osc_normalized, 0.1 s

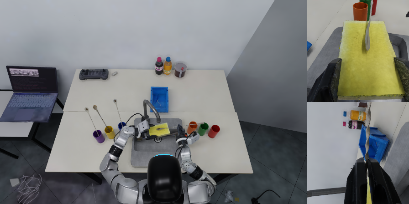R 346 -105 169, 98 7 -21, -19 -17 -97, 4. L 332 31 134, 22 -90 -38, -97 -24 -1, 58. Camera -86 32 1086, 54 1 -84, 0 -100 -1

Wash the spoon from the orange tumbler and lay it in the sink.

[0.000, 0.000, 0.000, -0.003, 0.000, 0.003, 1.00, 0.003, -0.024, 0.020, 0.000, 0.000, 0.000, 0.16]
